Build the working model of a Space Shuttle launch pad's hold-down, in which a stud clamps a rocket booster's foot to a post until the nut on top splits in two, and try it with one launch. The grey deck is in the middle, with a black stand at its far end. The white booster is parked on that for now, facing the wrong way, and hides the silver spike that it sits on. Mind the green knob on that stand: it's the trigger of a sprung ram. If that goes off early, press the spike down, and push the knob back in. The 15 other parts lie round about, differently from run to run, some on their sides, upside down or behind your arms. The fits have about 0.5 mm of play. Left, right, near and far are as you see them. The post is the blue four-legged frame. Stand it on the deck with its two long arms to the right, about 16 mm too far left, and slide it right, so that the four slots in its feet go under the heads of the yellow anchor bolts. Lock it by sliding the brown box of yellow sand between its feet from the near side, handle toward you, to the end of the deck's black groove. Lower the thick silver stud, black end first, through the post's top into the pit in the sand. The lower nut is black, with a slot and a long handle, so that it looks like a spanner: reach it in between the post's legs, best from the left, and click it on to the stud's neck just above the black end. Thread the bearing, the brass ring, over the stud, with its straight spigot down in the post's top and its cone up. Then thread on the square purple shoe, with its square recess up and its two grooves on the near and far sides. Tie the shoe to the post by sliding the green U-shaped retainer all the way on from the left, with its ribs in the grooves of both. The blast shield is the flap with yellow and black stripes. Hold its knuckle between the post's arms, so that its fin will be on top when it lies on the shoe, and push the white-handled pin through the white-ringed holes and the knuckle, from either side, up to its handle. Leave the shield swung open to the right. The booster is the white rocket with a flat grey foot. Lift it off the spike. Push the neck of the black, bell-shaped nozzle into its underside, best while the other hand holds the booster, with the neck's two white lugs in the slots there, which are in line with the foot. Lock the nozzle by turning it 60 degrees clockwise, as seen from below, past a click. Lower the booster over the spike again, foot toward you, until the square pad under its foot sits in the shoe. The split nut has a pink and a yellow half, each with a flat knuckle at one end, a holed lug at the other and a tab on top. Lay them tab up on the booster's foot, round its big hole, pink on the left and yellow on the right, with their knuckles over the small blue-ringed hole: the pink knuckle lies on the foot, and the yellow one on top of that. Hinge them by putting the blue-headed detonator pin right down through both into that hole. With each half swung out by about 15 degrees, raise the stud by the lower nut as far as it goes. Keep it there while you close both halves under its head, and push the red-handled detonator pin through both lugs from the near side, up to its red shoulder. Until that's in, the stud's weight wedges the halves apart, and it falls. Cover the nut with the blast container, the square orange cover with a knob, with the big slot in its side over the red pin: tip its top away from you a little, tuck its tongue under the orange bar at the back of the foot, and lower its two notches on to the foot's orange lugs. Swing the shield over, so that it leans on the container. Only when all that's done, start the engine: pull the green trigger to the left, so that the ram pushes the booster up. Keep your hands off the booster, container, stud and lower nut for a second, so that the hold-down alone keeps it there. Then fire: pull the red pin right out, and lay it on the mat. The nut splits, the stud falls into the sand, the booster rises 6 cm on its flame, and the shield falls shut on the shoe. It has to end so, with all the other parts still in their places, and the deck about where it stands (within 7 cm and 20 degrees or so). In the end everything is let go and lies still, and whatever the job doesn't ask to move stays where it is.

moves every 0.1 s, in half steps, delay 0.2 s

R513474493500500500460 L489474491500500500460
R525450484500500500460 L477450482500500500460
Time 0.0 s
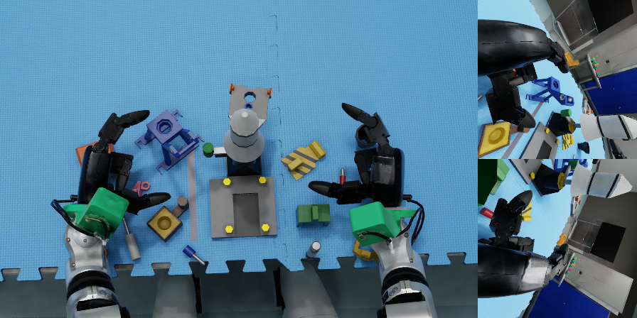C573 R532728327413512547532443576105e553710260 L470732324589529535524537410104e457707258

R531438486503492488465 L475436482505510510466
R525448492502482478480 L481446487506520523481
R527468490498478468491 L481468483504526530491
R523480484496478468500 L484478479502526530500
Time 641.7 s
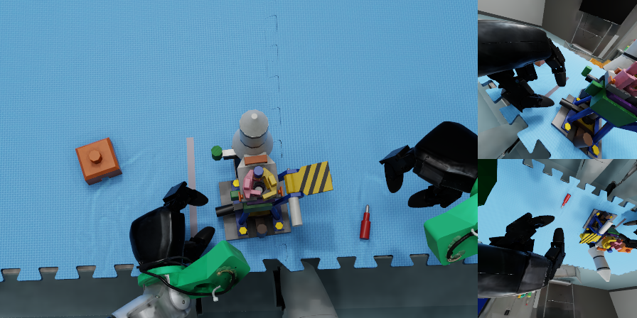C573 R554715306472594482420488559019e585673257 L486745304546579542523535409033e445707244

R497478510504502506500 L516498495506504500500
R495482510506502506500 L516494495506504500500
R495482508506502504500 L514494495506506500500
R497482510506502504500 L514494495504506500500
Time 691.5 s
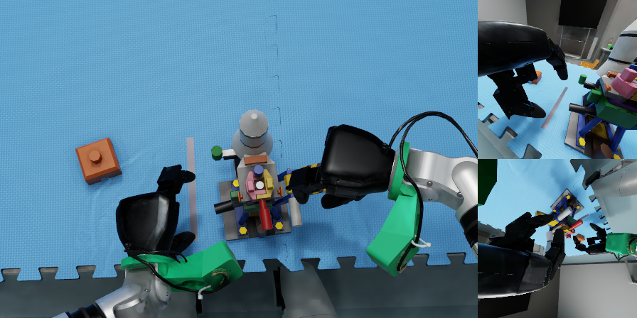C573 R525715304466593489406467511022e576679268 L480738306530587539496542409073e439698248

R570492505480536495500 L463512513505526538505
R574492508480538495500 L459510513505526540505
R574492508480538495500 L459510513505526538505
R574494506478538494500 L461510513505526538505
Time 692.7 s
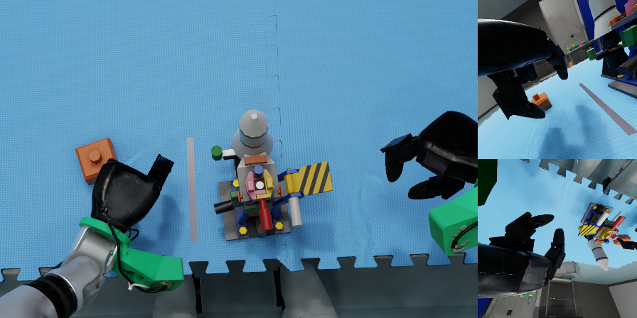C573 R553711308467593483422484560023e584671258 L463742314489590542431524432075e435686255

R506504496 L450508518507524541500
R506504496 L450506518507522541500
R506504496 L452504519507522539500
R506504496 L457502517505520535500
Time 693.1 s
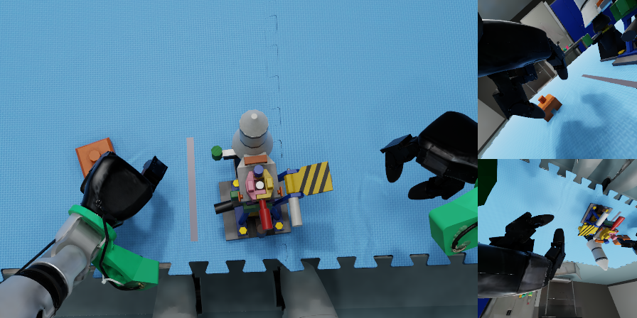C573 R553711308467593482422484560023e584671258 L456743316476585548417508445075e436684257

R506504496 L465502515506514527500
R504504496 L471504514505508516500
R504504498 L477506514503502510500
R504504498 L477504516503500508500
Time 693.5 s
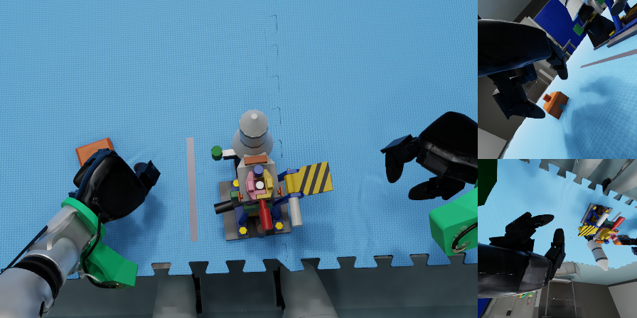C573 R553711308467593482422484560023e584671258 L452745318469579553410494456075e437684259

R506504498 L477504518504498506500
R504502498 L475504516504498506500
R504502498 L477504514504498506500
R504504498 L477502510504498504500
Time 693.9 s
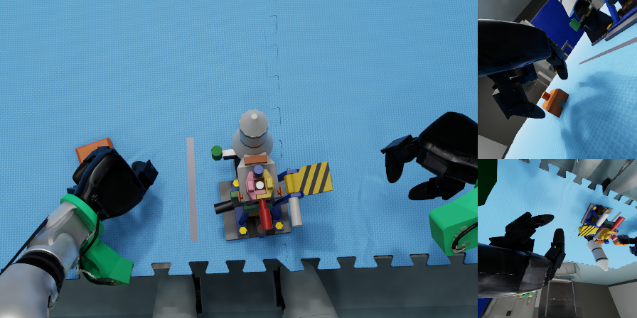C573 R553711308467593482422484560023e584671258 L450746319467577554410491458075e439686260

R504502498 L483500507
R504502498 L486496505
R504502498 L486496505
R504504498 L486496505
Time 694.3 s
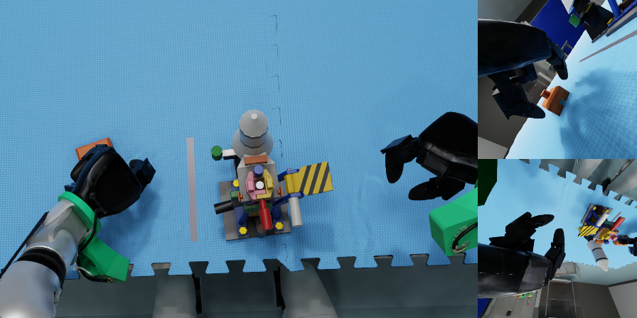C573 R553711308467593482422484560023e584671258 L449747320467577555409491459075e440687261

R504504498 L486496505
R504502498 L486496505
R504502498 L488496505
R504502498 L488496505
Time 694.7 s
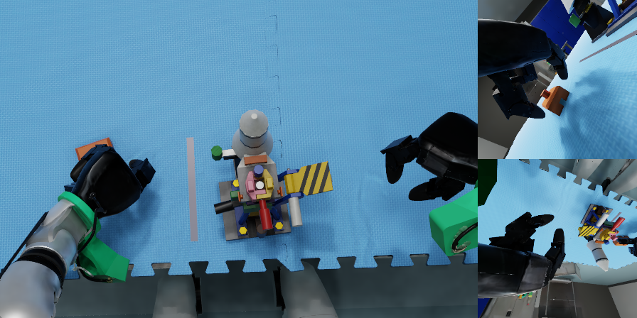C573 R553711307467593482422484560023e584671258 L449747320467577555409491459075e440687261

R504502498 L488496505
R504502498 L488496505
L488496505
L488496505
L488496505
L488496505
L492496503
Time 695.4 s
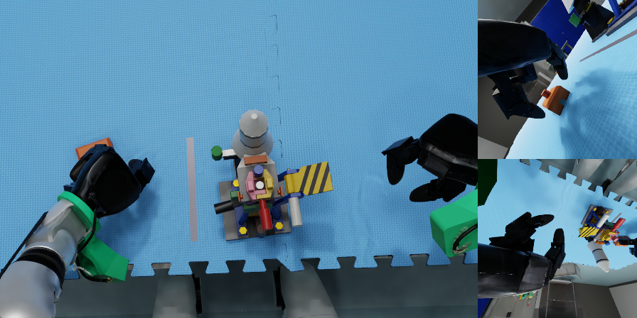C573 R554712307467593481422485561023e584671258 L449747321467577555409490459075e440687261

L496498502
hold
hold
L493504508
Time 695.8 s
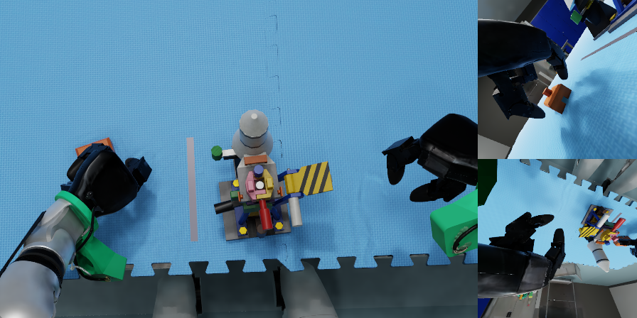C573 R554712307467593482422485561023e584671258 L448747321466576555410490458075e441687261

L491512513
L487510511
L483508509498496502500
L485508509
L489512509
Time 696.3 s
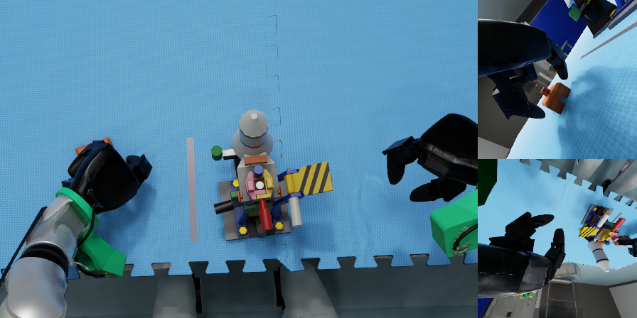C573 R554712307467593482422485561023e584671258 L447749323466576556409490459075e443689262

L489508507
L483508507
L487510507
L490510505
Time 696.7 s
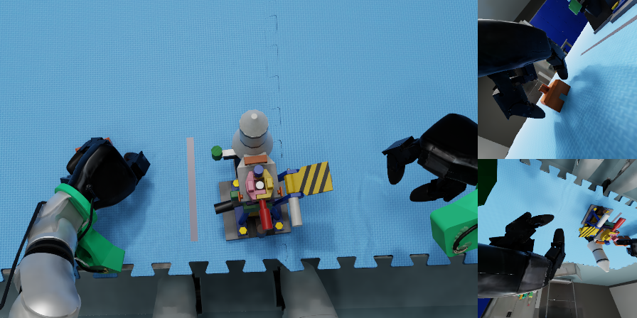C573 R554712307467593482422485561023e584671258 L447750324466576555410489459075e446691264

L482502503
L482498501
L490498499
L494500500
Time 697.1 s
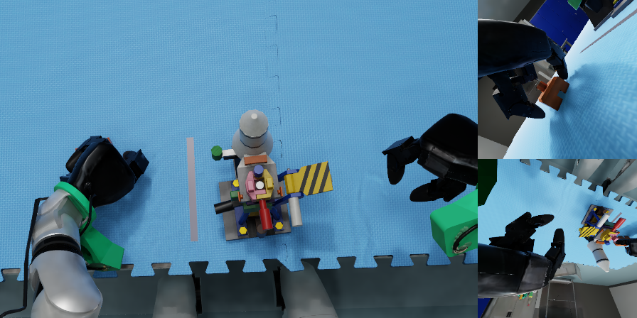C573 R554712307467593482422485561023e584671258 L446752325466576555410490458075e451695265

L496500500
L494500500
L494500500
L496500500
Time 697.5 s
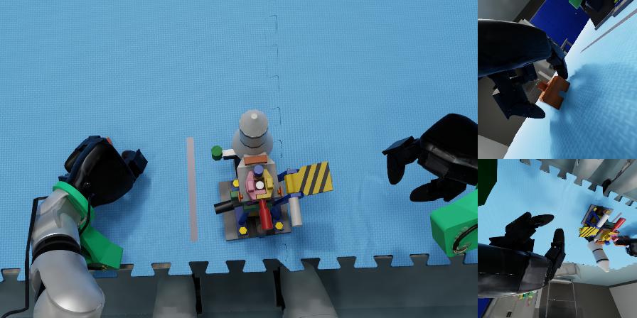C573 R554712307467593482422485561023e584671258 L445752325466576555410490458075e452695265

L496500500
L494500500
L494500500
L492498499e494496498
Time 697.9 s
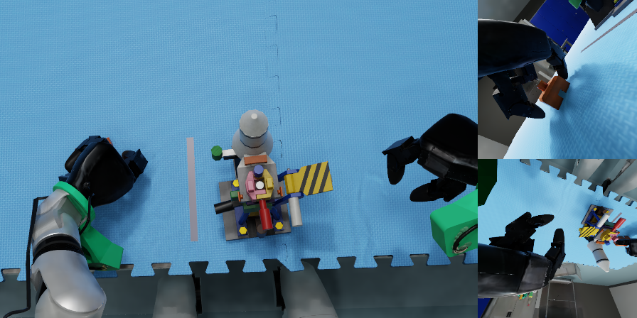C573 R554712307467593482422485561023e584671258 L445752325466576555410490458075e452696265

L494498500e490494497
hold
L496498500
L496498500
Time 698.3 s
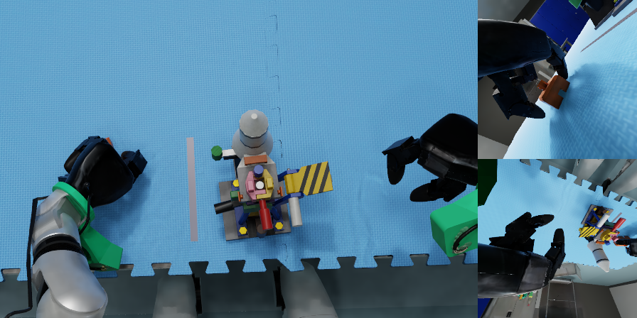C573 R554712307467593482422485561023e584671258 L445752325466576555410490458075e452696265

L494498502
L496496504502500502500
L494494504504498504500
L492494501e486492497
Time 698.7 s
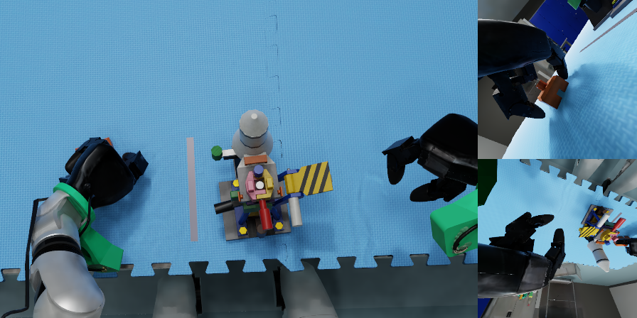C573 R554712307467593482422485561023e584671258 L446752325466576555410490458075e451695265

L496494504
L504496506
L498494506
L496494506
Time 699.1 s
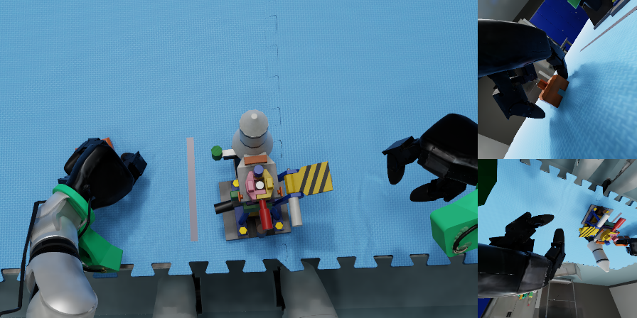C573 R554712307467593482422485561023e584671258 L445752325465576555410489457075e450695265

L496494504
L494496504
L496496504
L498496504
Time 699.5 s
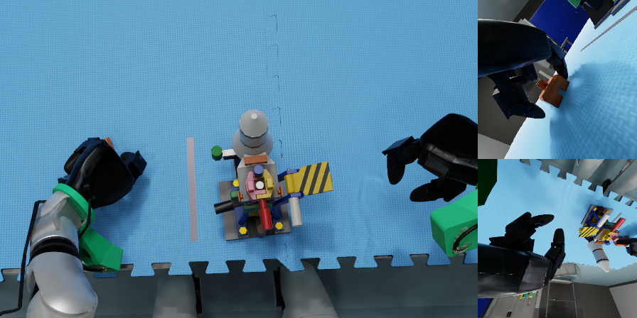C573 R554712307467593482422485561023e584671258 L445752325465576555410489457075e450695265

L494496502
L494496504
L494496504
L492496503
